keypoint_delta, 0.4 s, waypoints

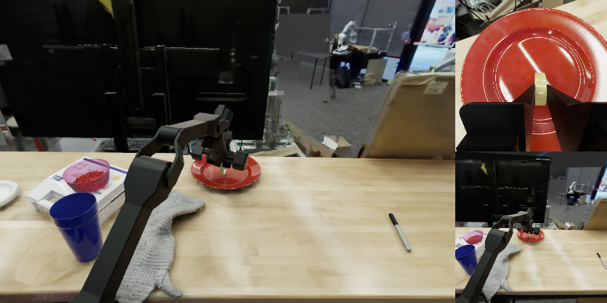R -3 456 722, 16 85 50, 94 2 -34, 11. Camera 510, 2 48 88, 100 -3 0

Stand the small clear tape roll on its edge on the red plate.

R499506500512501497492500504
